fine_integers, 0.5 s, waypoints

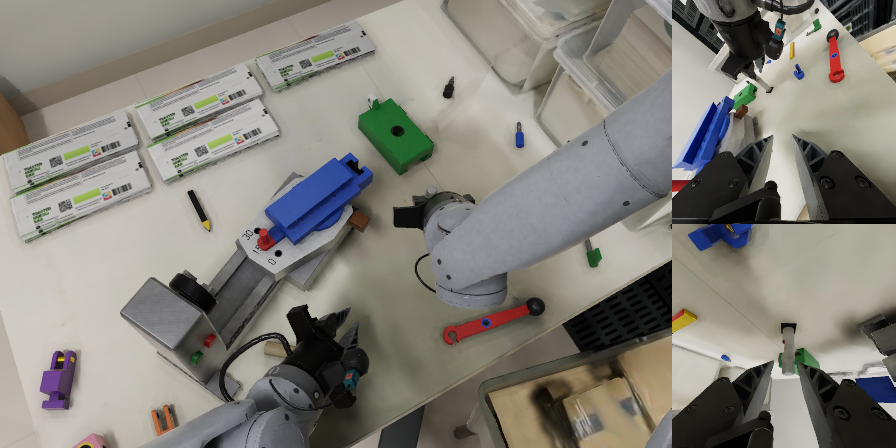R 422 -305 68, 62 -31 -72, 44 90 -1, 28. L 321 -101 59, 47 -70 -54, -80 -7 -60, 22. Camera 117 23 809, 41 -21 -89, -47 -89 0
42247,-30505,6818,5352,23186,-2295,2785,32114,-10067,5912,16991,-20708,14559,2229

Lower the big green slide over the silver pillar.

46341,-30807,10658,3358,24977,-1532,8260,32097,-10077,5912,16966,-20730,14555,2306
